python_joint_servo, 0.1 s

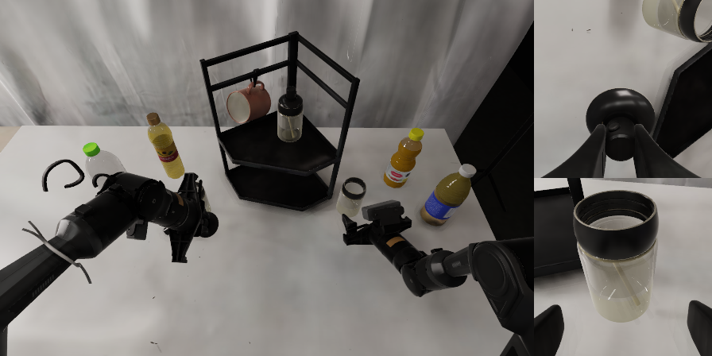R joints 11 111 -30 -13 -52 5, 408 -201 56, 85 28 -44, 32 -95 0, 89. L joints -22 81 -59 -6 49 -104, 307 167 174, 35 -19 -92, 93 -3 36, 22. Camera 2 1 717, 62 5 -79, 5 -100 -3
right.servo_j([0.192, 1.939, -0.530, -0.221, -0.904, 0.081])
right.gripper.move(0.089)
left.servo_j([-0.385, 1.418, -1.032, -0.106, 0.849, -1.813])
left.gripper.move(0.022)

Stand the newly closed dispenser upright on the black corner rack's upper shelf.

right.servo_j([0.188, 1.948, -0.529, -0.240, -0.940, 0.086])
right.gripper.move(0.090)
left.servo_j([-0.386, 1.412, -1.034, -0.103, 0.866, -1.825])
left.gripper.move(0.018)
